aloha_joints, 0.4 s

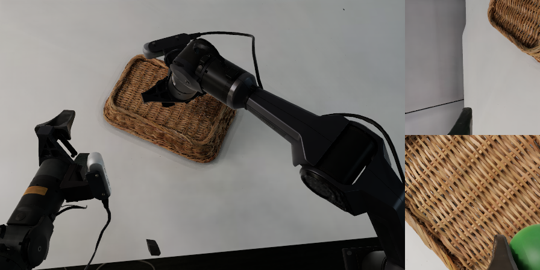R joints 45 134 -116 -3 61 30, 388 60 113, 19 17 -97, 27 -95 -11, 43. L joints -13 59 -14 -8 -10 92, 279 250 200, 83 -17 -52, -53 1 -85, 99. Camera 86 34 834, 27 -2 -96, -9 -100 0
[-0.227, 1.031, -0.246, -0.145, -0.172, 1.611, 0.99, 0.790, 2.342, -2.029, -0.060, 1.062, 0.518, 0.43]

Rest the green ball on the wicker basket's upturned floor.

[-0.233, 1.026, -0.241, -0.160, -0.177, 1.629, 1.00, 0.804, 2.354, -2.054, -0.055, 1.050, 0.457, 0.00]
